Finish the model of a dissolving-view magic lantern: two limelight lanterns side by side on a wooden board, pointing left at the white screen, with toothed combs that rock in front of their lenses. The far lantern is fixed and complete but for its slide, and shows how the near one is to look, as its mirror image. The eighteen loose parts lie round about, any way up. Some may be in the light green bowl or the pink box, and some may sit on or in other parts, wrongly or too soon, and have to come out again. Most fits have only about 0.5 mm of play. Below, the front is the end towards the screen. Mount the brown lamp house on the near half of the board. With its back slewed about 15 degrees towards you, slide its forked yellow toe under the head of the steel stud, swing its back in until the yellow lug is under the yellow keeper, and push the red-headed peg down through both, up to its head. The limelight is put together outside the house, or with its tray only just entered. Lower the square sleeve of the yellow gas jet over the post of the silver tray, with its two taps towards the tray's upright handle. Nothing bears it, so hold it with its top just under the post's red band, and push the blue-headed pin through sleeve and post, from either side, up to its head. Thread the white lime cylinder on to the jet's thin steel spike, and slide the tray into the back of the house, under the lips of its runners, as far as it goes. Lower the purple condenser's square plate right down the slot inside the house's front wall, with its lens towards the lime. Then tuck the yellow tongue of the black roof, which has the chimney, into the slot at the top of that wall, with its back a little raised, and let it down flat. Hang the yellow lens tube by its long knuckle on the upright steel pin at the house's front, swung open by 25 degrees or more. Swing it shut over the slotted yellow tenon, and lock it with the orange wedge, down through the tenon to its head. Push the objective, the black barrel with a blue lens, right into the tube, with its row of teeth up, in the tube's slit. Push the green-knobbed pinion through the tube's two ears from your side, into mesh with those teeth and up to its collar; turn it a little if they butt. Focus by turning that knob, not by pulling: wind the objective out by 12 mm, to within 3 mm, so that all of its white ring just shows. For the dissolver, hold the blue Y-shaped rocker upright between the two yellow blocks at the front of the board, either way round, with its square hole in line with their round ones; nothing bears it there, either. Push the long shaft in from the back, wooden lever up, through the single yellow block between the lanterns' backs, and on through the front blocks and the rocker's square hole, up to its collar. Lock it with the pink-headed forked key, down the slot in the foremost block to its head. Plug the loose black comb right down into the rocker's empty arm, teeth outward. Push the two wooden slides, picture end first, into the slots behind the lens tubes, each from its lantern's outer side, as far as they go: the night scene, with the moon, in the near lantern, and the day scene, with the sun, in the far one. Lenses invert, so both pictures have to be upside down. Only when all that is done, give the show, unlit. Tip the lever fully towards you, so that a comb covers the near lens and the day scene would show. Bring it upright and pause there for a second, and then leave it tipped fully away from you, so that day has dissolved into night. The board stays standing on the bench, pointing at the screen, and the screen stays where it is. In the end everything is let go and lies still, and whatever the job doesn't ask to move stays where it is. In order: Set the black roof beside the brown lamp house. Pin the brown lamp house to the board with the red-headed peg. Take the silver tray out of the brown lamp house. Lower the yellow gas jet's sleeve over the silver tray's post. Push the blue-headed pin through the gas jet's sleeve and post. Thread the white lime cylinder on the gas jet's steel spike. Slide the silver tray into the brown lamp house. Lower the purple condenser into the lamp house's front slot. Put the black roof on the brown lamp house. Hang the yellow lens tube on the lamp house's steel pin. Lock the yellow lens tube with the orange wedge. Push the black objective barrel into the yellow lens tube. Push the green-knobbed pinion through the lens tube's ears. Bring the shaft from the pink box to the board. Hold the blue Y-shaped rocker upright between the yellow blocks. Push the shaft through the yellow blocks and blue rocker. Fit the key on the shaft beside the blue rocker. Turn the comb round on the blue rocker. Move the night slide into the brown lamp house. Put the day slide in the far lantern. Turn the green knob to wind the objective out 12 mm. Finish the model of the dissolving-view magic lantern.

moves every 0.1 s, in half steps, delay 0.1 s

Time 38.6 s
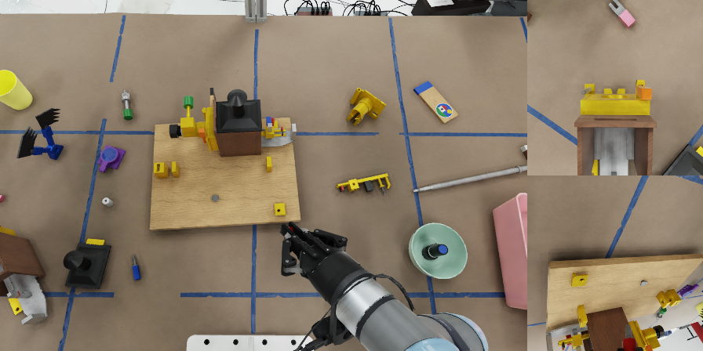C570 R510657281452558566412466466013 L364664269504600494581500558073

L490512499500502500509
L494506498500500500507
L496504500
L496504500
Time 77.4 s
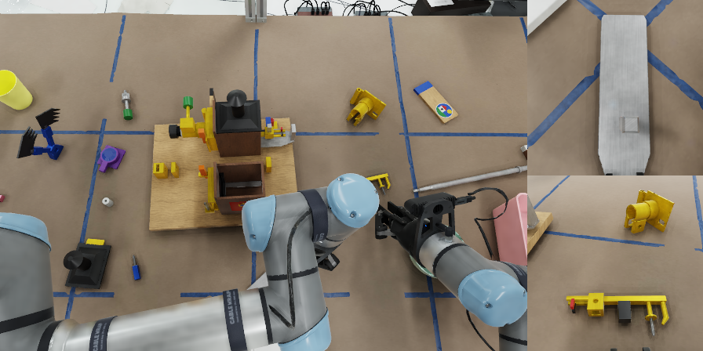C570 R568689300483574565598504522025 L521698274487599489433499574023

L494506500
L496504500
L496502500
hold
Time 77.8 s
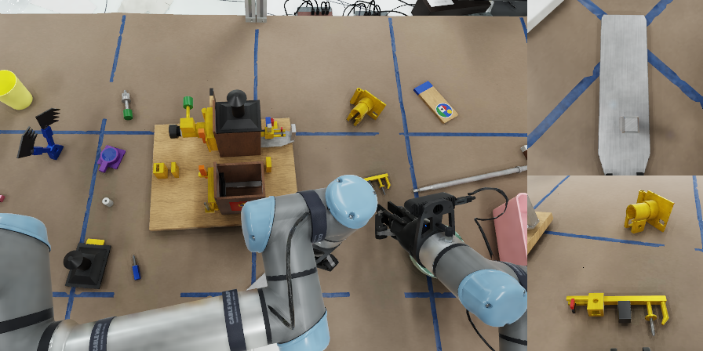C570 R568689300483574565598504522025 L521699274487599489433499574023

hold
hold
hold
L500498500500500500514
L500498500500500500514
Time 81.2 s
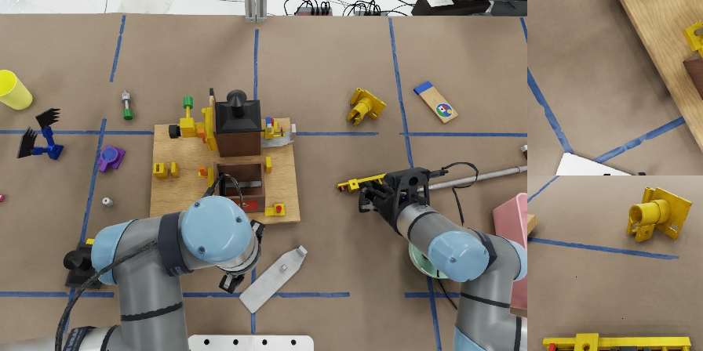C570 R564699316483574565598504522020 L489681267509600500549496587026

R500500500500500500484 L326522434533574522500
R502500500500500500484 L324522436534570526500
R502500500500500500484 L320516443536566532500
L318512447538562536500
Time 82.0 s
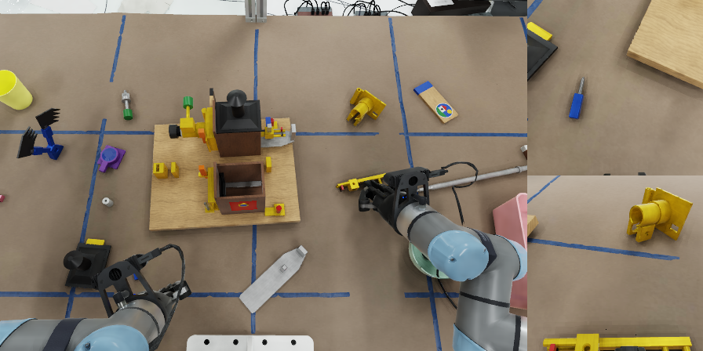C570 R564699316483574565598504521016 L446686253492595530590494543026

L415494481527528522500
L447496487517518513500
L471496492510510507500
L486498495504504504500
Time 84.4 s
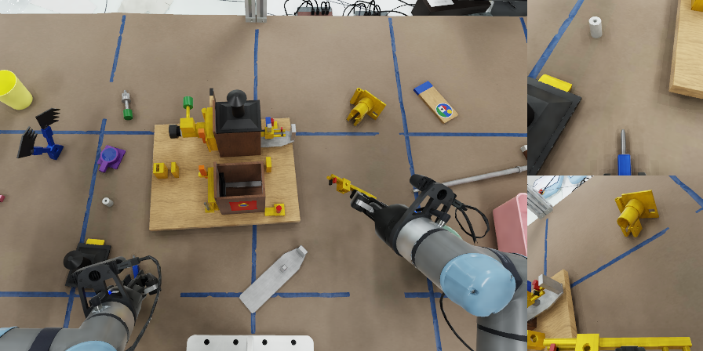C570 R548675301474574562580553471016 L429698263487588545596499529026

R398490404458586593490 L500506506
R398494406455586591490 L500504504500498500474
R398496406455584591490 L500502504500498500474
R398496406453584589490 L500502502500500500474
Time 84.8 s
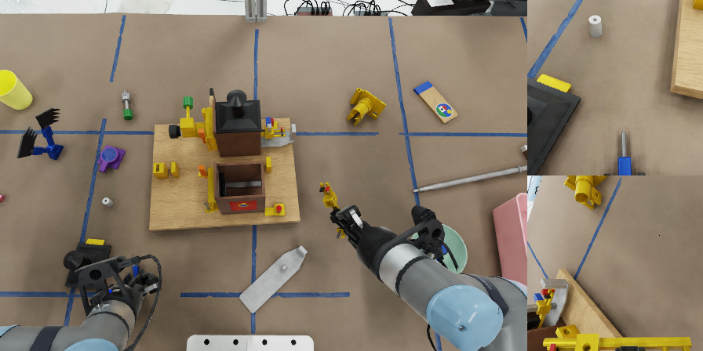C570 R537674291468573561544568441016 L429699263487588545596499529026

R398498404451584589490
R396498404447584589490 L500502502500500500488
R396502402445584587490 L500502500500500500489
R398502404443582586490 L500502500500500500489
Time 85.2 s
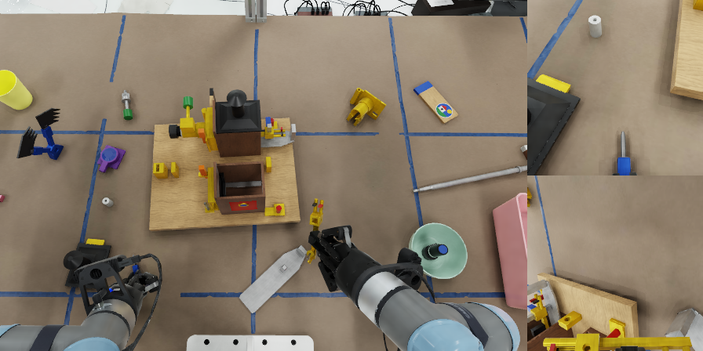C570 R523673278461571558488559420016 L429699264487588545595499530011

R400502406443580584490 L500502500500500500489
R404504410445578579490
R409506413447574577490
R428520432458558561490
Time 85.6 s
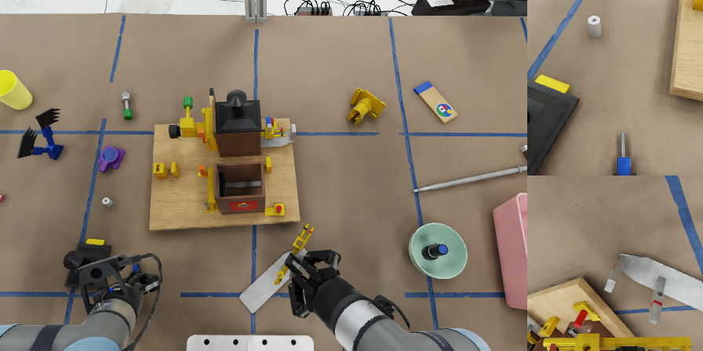C570 R511674267456570556445528421016 L429699264487588545595499530011

R447534449469542546490
R468532468480526527490
R483526481489514515490
R491516489494508508490
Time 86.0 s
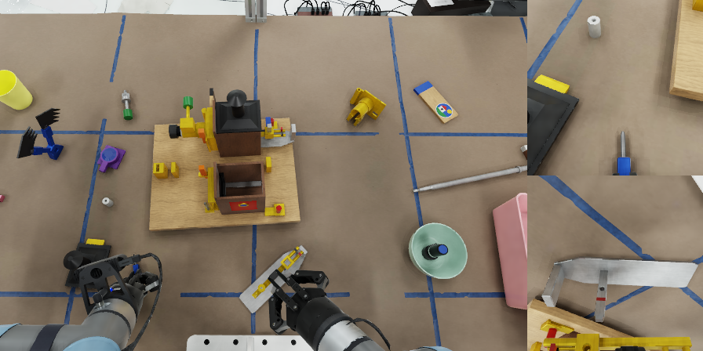C570 R504676261452568555427503432016 L429699264487588545595499530011

R496508494496504504490
R498504496
R498502498
hold
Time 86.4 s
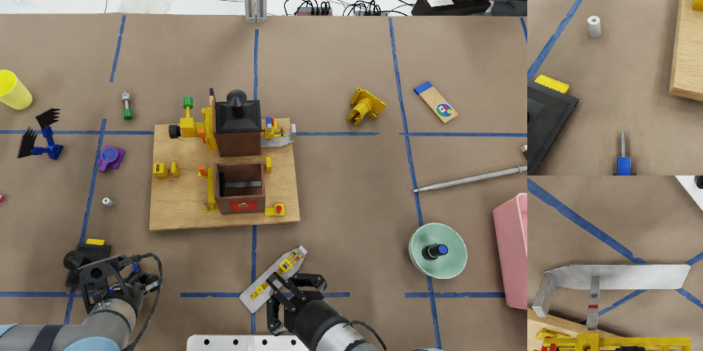C570 R504678260452568555425500434016 L429699264487588545595499530011

hold
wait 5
L498476498
L498450498
L508436500496512502490
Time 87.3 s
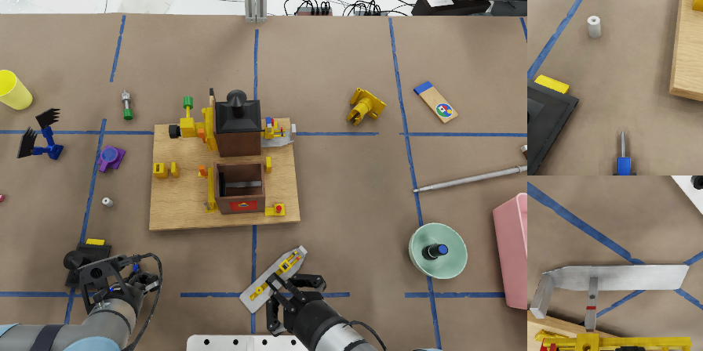C570 R503678260452568554425499434016 L429699264487588545595499530011

L520428503494526504490
L545442509486554507490
L567456518481578511490
L585470521479600511490
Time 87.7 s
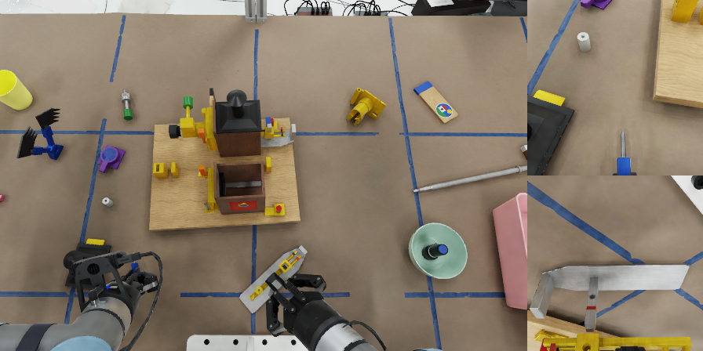C570 R503678260452568554425499434016 L431692264489589545597501523011

L598478524477612513490
L604482526479620511490
L606486526483624511490
L606486528486626507490
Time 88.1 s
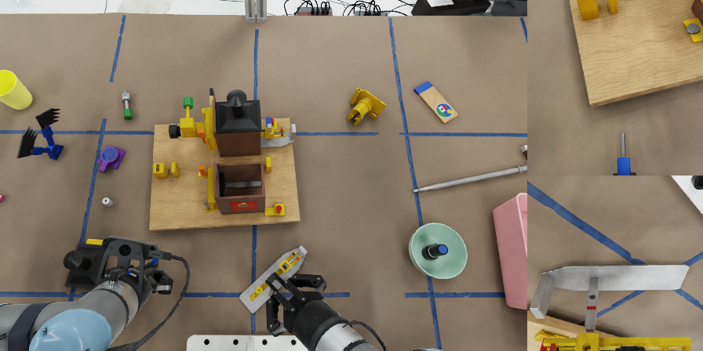C570 R503678260452568554425499434016 L442689267503593536597507476011

L608486528490628503490
L608486528496628500490
L608486528500628496490
L608484528506628494490
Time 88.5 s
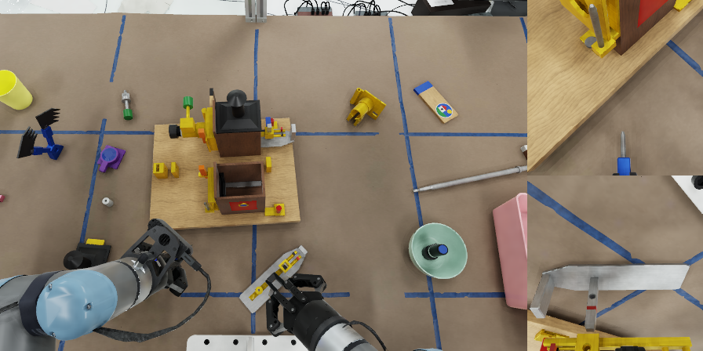C570 R503678260452568555425499434016 L455688270517595526571506430011

L606484526509626489490
L606484526515626487490
L604486526517624483490
L604486526523622481490
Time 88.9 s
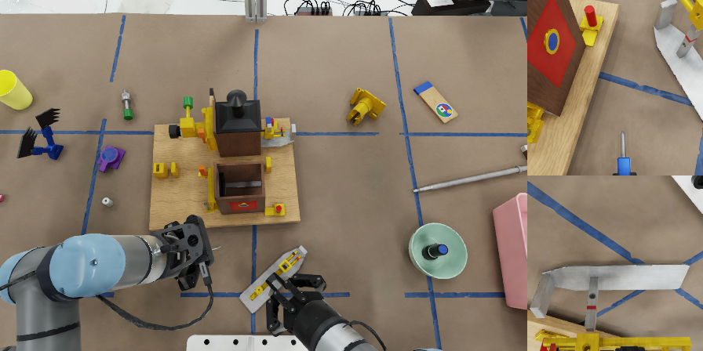C570 R503678260452568555425499434016 L466686273530594516532506405011

L604486526527622476490
L606484528532620472490
L606484528536620468490
L600484526536612468490
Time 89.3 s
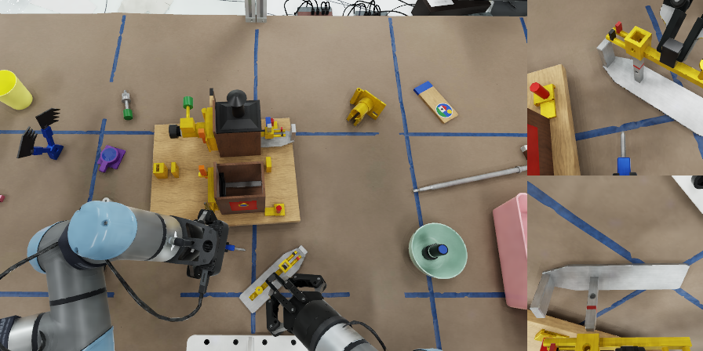C570 R503678260452568555425499434016 L481685277545589504476517404011

L592486525536602468490
L577488519530586472490
L563490516527570476490
L543492511519548483490
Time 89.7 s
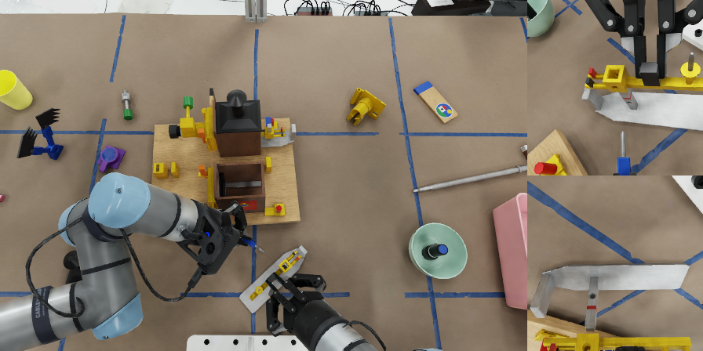C570 R503678260452568555425499434016 L492683280556582494442534426011

L526494506511530489490
L514496503508516494490
L508498502504508498490
L504498500
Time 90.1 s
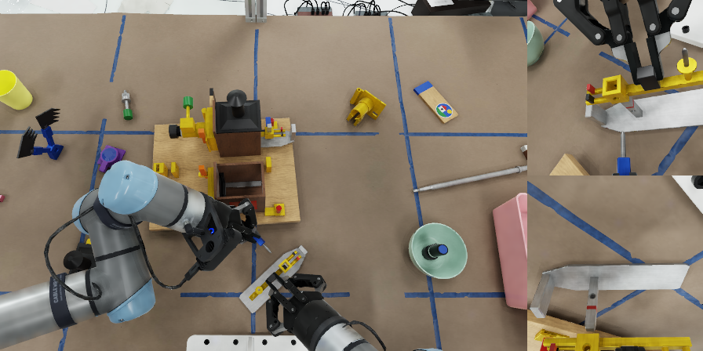C570 R503678260452568555425499434016 L496683281559580490433542439011

hold
hold
hold
hold
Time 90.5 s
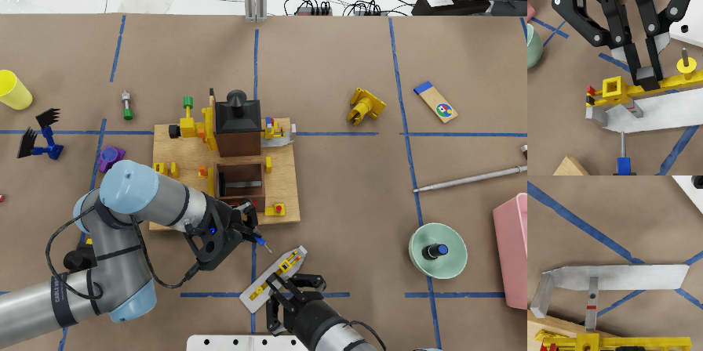C570 R503678260452568555425499434016 L496683281560580490432543440011

R500504498502500500490
R502506498
R502508500
R502510498504500500490
R502510498
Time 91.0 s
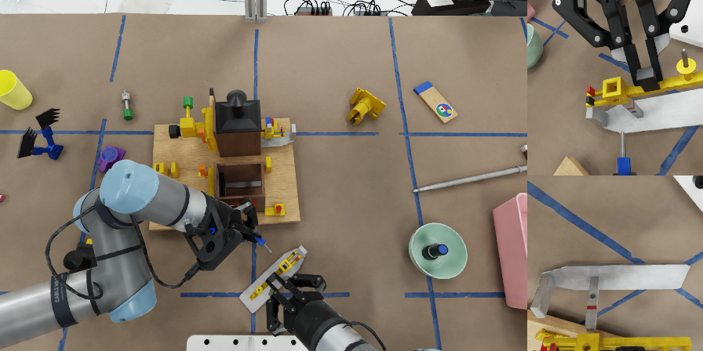C570 R503678260451568555425500434016 L496682281559580490432543440011

R500510498
R500510498
R500510498
R500510498
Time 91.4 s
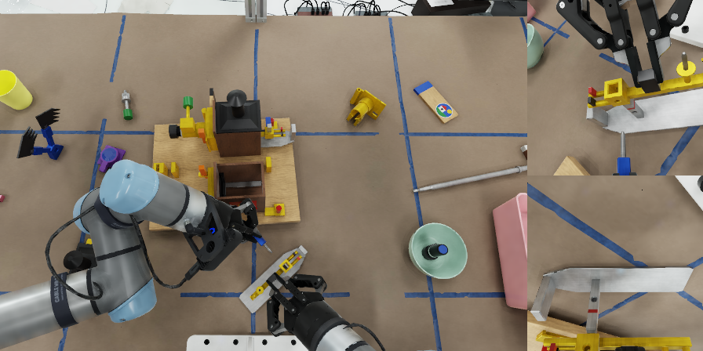C570 R504679260452567556425500434016 L496682281559580490433543440011

R500510498
R498508498
R498508498
R498510498
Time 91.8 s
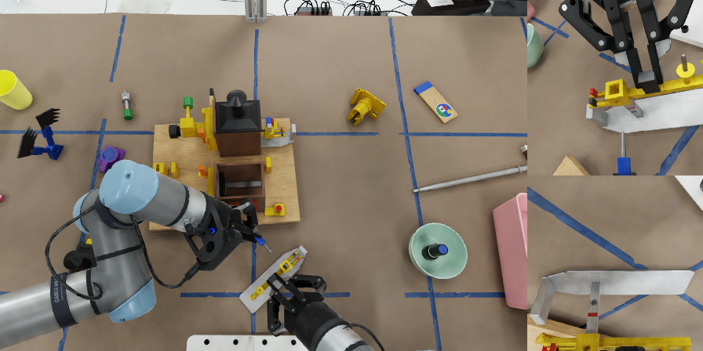C570 R504680260452567556425501434016 L496682281559580490433543440011

R498510498
R500510500
R500508500
R500506500
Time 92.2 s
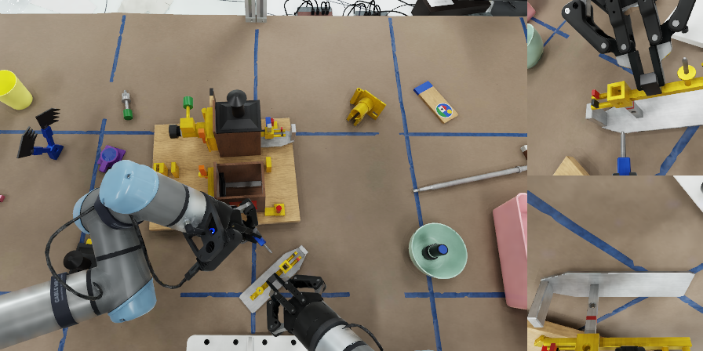C570 R504681260452567556425501434016 L496682281559580490433543440011

hold
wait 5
R500506500 L504508498
R500512500 L506516496
R500518500 L510522491
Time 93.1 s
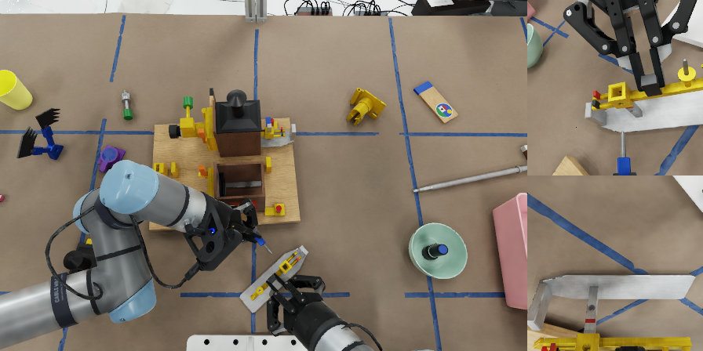C570 R504682260452567556425501434016 L496683281559580490432542440011

R500522500 L513526491
R500526500 L513530489
R502526500 L515532489
R502528500 L515532489
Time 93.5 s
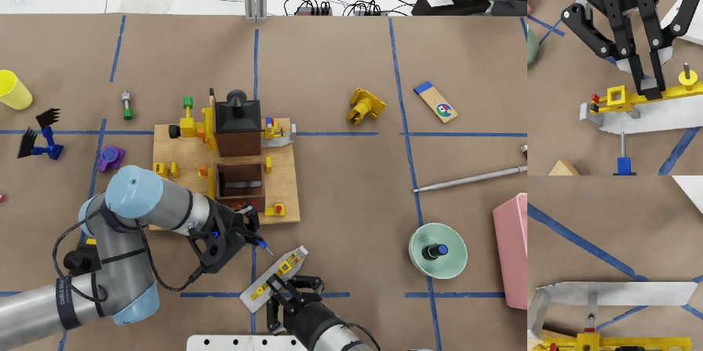C570 R504684260452567556425501434016 L497686280559580490432542440011

R502528500 L515532489
R502528500 L513532489
R500528500 L513532489
R500528500 L511524491
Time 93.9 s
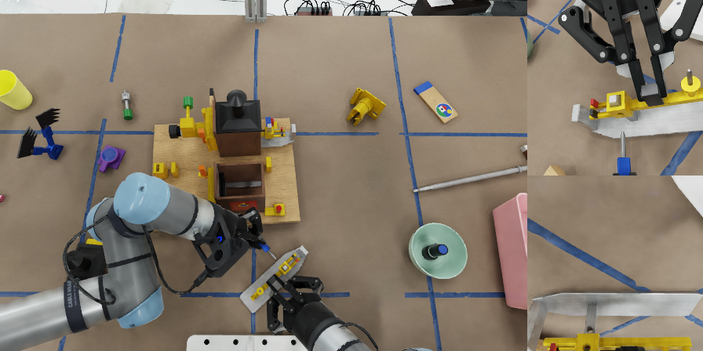C570 R504688260452567556425501434016 L499690278559580490432542440011

R500528500 L508516494
R500522500 L506508496
R500514500 L504504498
R500508500
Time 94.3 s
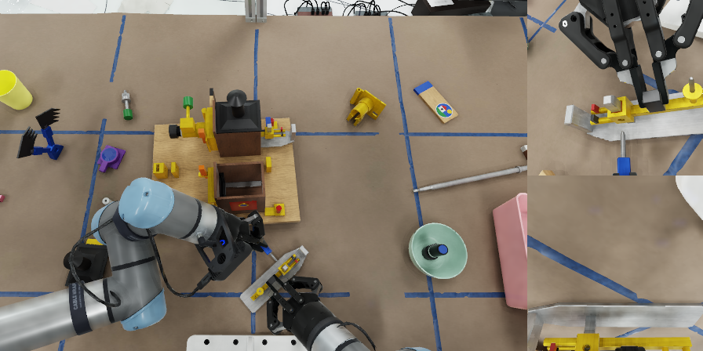C570 R504691259452567556425501434016 L500693277559580490432542440011

hold
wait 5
L502500498502500500490
L504500496
L506500492
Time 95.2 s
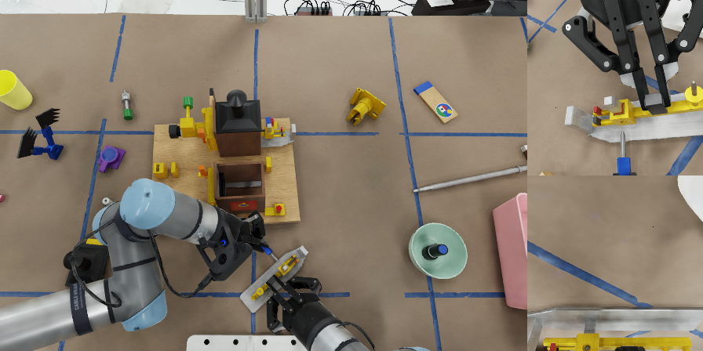C570 R504692259452567556425501434016 L500693277559580490433543440011

L507498490502502498490
L506498492
L506498492
L506498492
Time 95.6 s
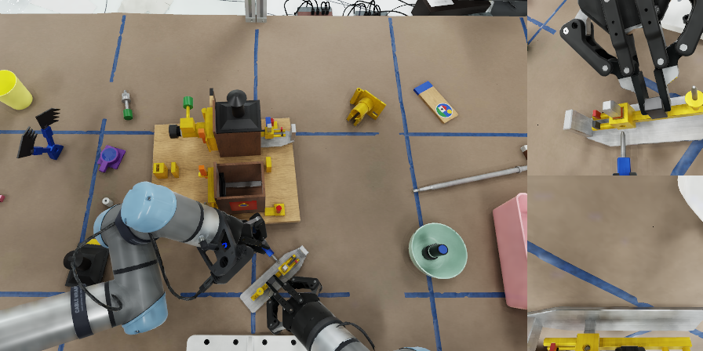C570 R504692259452567556425501434016 L501693276560580490433543440011

L506500494
L506500494
L506498494
L506498494
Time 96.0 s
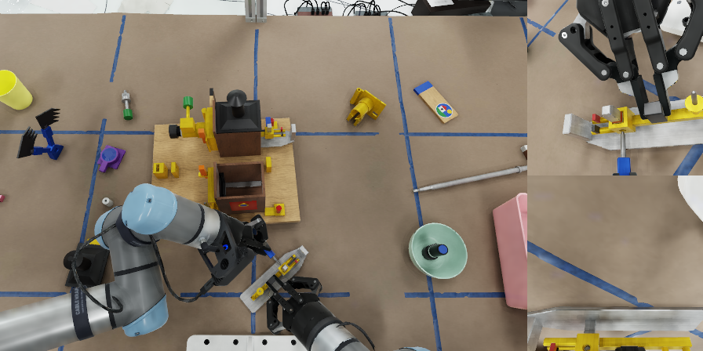C570 R504692259452567556425501434016 L501693276560579490432544441011

L506498494
L506498494
L506498494
L506498494
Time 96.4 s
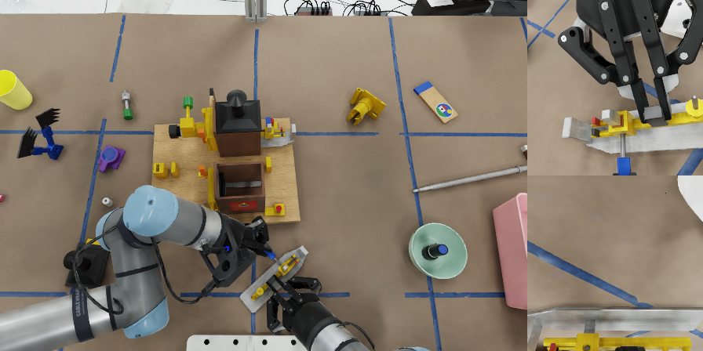C570 R504692259452567556425501434016 L502693275560579490432544441011

L504500496
L504500496
L506500496
L506498494
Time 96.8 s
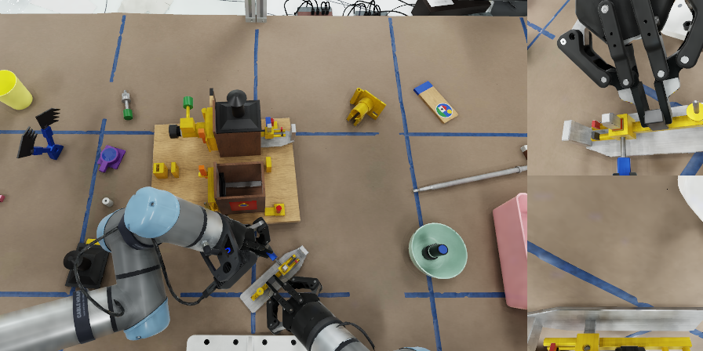C570 R504692259452567556425501434016 L503693274560579490432544441011

L506500494
L504500496
hold
hold
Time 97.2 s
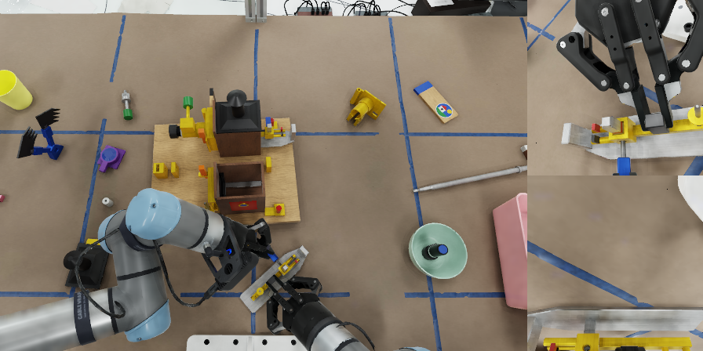C570 R504692259452567556425501434016 L503693274560579490432544441011

hold
L502498496
L504498494
L506498492
L508498492
L508498492
L508498494
L506498494
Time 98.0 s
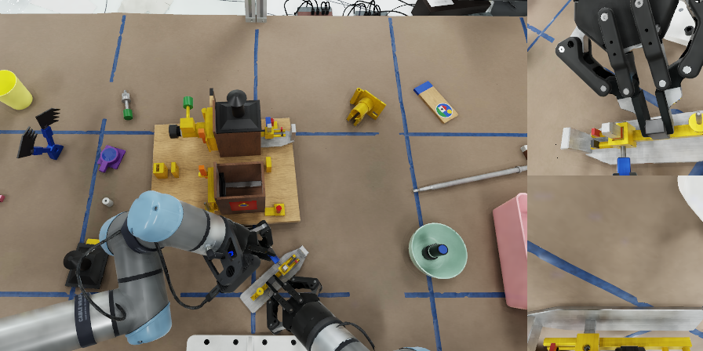C570 R504692259452567556425501434016 L504693272560579490432544441011

L506498494
L506500494500500498490
L506500494
L506498494
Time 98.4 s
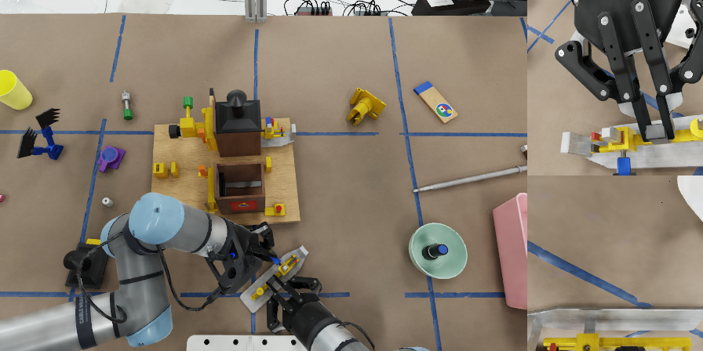C570 R504692259452567556425501434016 L505693272560579490432544441011

L506500494
L506500494
L506500494
L506500494
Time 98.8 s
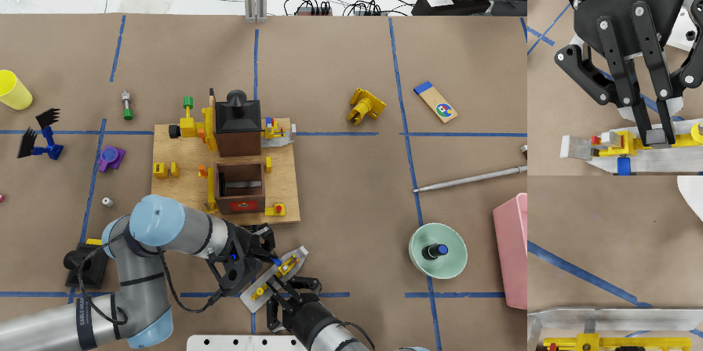C570 R504692260452567556425501434016 L505693271561579490433544441011

L504500496
L504500496
L502498496
L502498496
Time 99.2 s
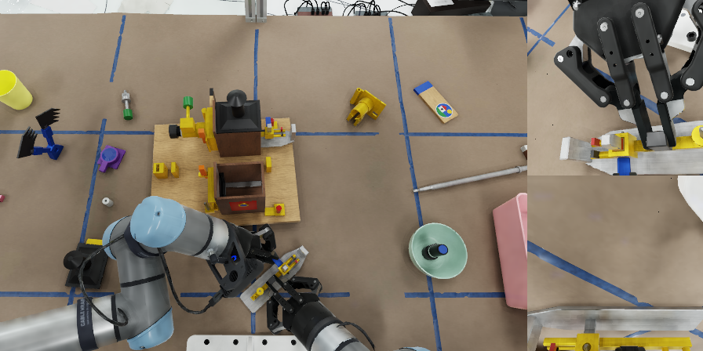C570 R504692260452567556425501434016 L506693271561579491433544441011

L502498496
L502498496
L502498496
L502498496
L502498496
L502498496
L502498496
L502498496
L502498498
R500500500500500502514 L502498498500502500514
R502500500500500502511 L502498498500502500511
R500500500500500502511 L502498496500502500511
R500500500500500502511 L502498496500502500511
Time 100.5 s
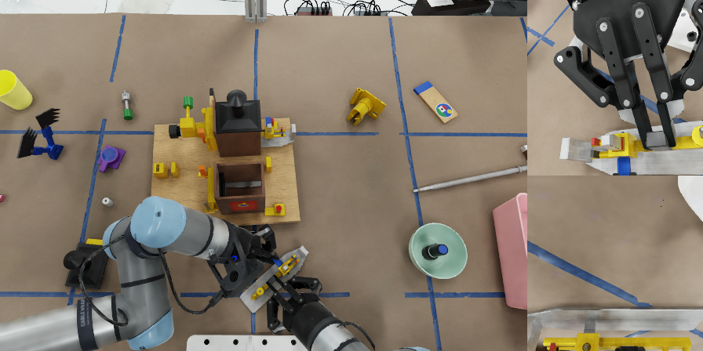C570 R504692259451567556425500434016 L506693271561579491433545441011

R502502500500500500508
hold
hold
hold
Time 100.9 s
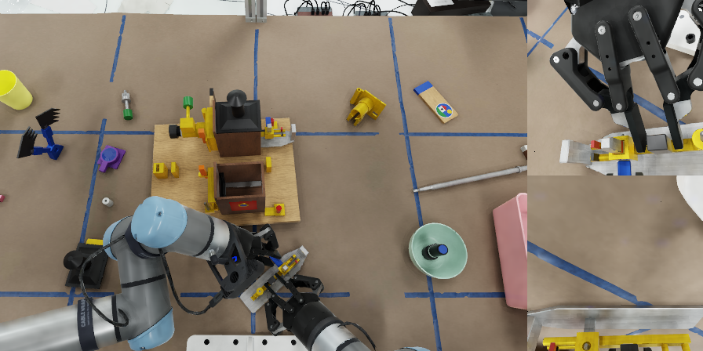C570 R504692260451567556425500434027 L506693270561579490432545441022

R513484485 L484480503
R524468472 L468462506
R536450458 L452446509
R541438449 L439436516502500500500
R539428448 L407444528516516503500
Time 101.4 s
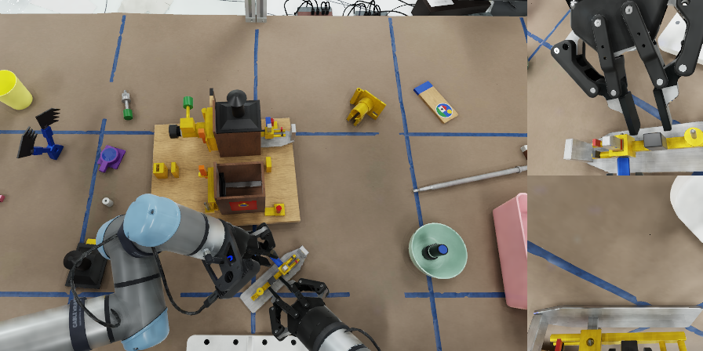C570 R507689257451567556425500434027 L503689270561579490432545441022

R537420446 L378456539532530506500
R513400455498500498500 L351470551547546511500
R492384460498500494500 L333480558555556513500
R484404475 L323486563559562516508
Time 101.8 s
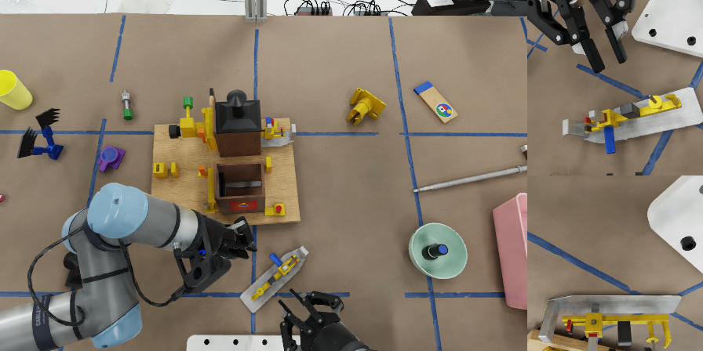C570 R511681251451567556425500434027 L493683273559580492427548451022

R485430485 L320488567561566518508
R489458491 L318490567561568520512
R492476496 L316490567561570520512
R494486498 L316490567559572522505
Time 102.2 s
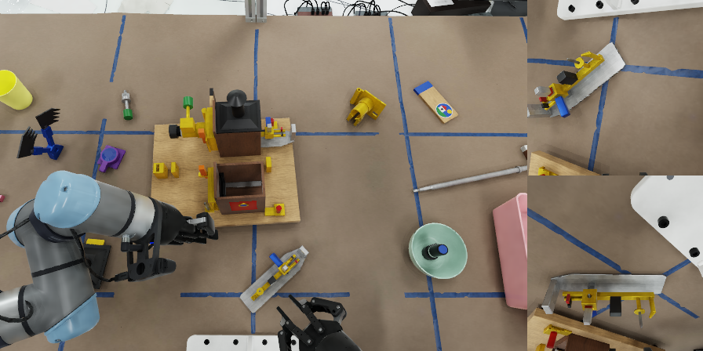C570 R509671248453569555425502434027 L472682281552585498415551484029

R496492498 L316490567557572523500
L316490567556572525500
L318490567554572527500
L316490567552574529500
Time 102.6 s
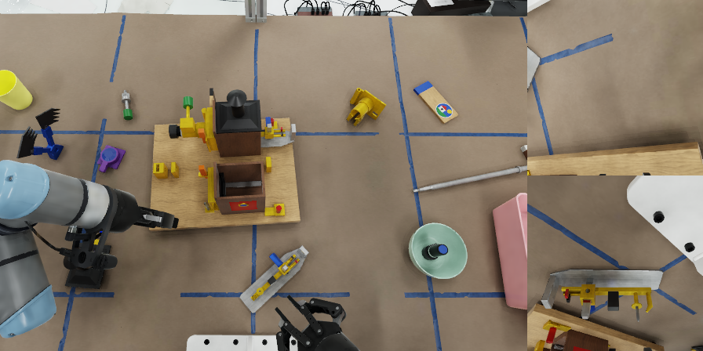C570 R508669248453569555425502434027 L447680289543590506413540527034

L316490567550574531500
R502504502 L314488567548576533500
R502504502 L314488567548576533500
R502504502 L339490558540566530500
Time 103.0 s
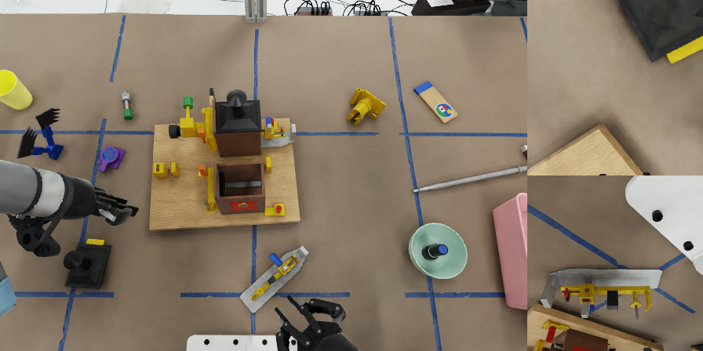C570 R508669248453569555425501434027 L426679297535593513423521560034

R502504502 L367492548534554524500
L410494533523536517500
L443496521515522511500
L469498512508512506500
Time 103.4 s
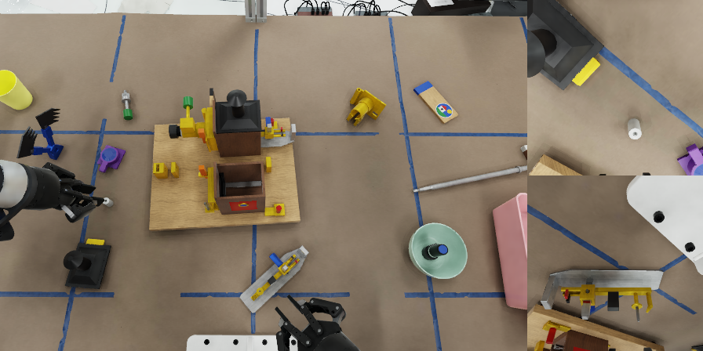C570 R508669248453569555425501434027 L410678303529594518438504578034

L482498507504506504500
L490498505
L494498504
L494500504
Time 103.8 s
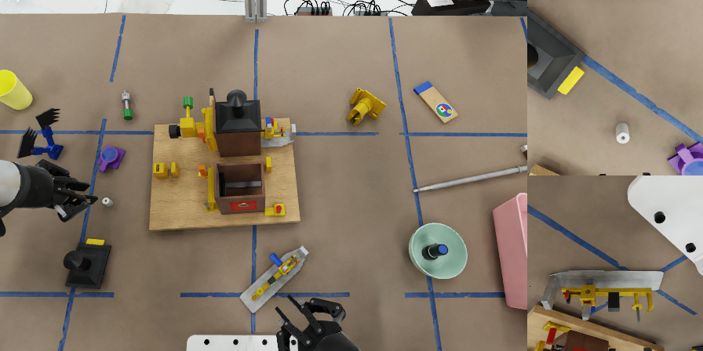C570 R509670248453569555425502434027 L407678304528594520442500581034

L496500502
hold
hold
hold
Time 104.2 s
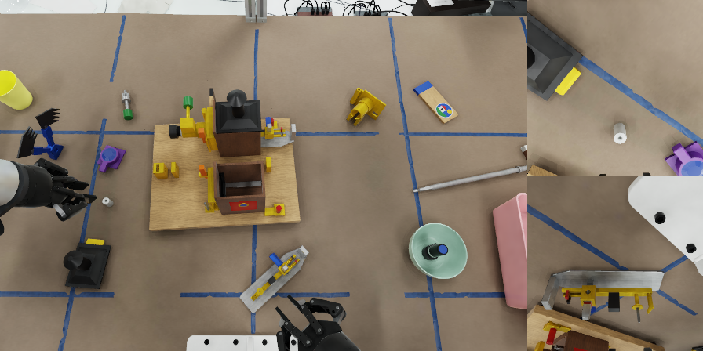C570 R509670248453569555425502434027 L406678304528594520442499581034

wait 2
L502526500
L502552500
L504578500500500498500
L506592500
L508590500
L508584502
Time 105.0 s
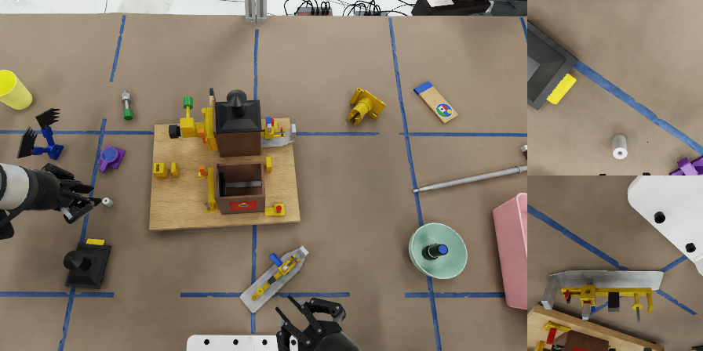C570 R509669248453569555425502434027 L406686305528594520441500581034

L510570503
L512558505
L512542505
L510530503
